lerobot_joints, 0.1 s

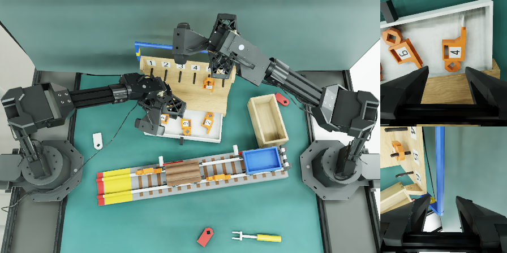R joints -21 19 -40 -31 98 -24, 263 -72 342, 50 -6 -86, 86 -10 51, 33. L joints 27 17 11 1 60 134, 188 96 77, 2 -3 -100, 31 95 -2, 48. Camera -198 26 1035, 33 -2 -94, -1 -100 1
{"right_j1.pos": -21.1, "right_j2.pos": 19.3, "right_j3.pos": -40.4, "right_j4.pos": -30.6, "right_j5.pos": 97.8, "right_j6.pos": -24.1, "right_grip.pos": 48, "left_j1.pos": 27.2, "left_j2.pos": 16.6, "left_j3.pos": 11.1, "left_j4.pos": 1.0, "left_j5.pos": 60.1, "left_j6.pos": 134.3, "left_grip.pos": 69}

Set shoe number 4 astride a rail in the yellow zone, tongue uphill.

{"right_j1.pos": -21.1, "right_j2.pos": 19.3, "right_j3.pos": -40.4, "right_j4.pos": -30.6, "right_j5.pos": 97.8, "right_j6.pos": -24.1, "right_grip.pos": 49, "left_j1.pos": 27.8, "left_j2.pos": 18.9, "left_j3.pos": 12.7, "left_j4.pos": 0.7, "left_j5.pos": 58.4, "left_j6.pos": 134.4, "left_grip.pos": 72}
